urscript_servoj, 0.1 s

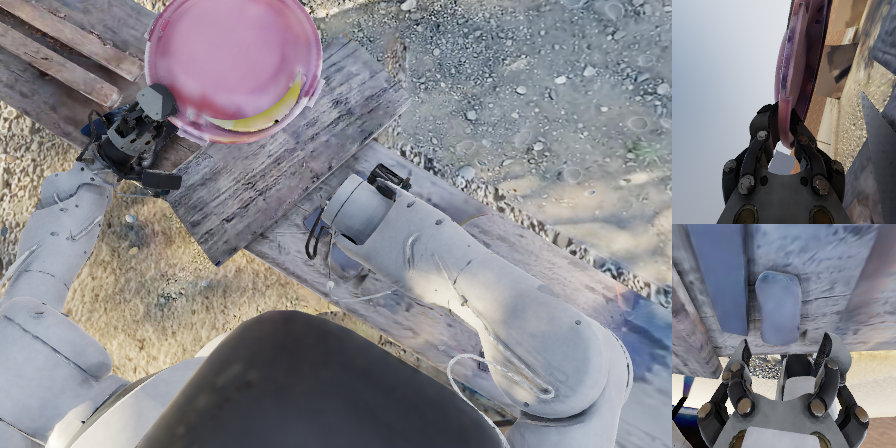R joints 13 -102 -43 -76 98 50 8, 338 71 60, 0 0 -100, -5 -100 0, 91. L joints 99 -65 -110 -65 121 41 67, 361 456 182, 87 -32 37, 35 -13 -93, 8. Camera 190 25 1026, 16 10 -98, 54 -84 0
servoj([0.2352, -1.7815, -0.7574, -1.3205, 1.7182, 0.8723, 0.1320]) # right
rq_move(62) # right
servoj([1.7320, -1.1349, -1.9246, -1.1348, 2.1122, 0.7219, 1.1672]) # left
rq_move(239) # left

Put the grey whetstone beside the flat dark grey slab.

servoj([0.1683, -1.8080, -0.7719, -1.2629, 1.7381, 0.8754, 0.0998]) # right
rq_move(74) # right
rq_move(255) # left
